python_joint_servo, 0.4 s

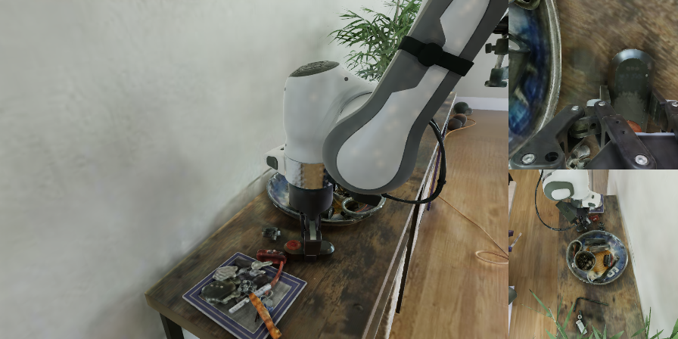R joints -2 31 2 -122 -13 156 -18, 575 -3 15, 4 -8 -100, -50 86 -9, 39. Camera 370 433 421, 54 -72 -43, -82 -57 -7
arm.servo_j([-0.032, 0.541, 0.034, -2.137, -0.228, 2.731, -0.314])
arm.gripper.move(0.039)

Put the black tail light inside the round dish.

arm.servo_j([-0.090, 0.358, 0.066, -2.162, -0.163, 2.583, -0.368])
arm.gripper.move(0.000)
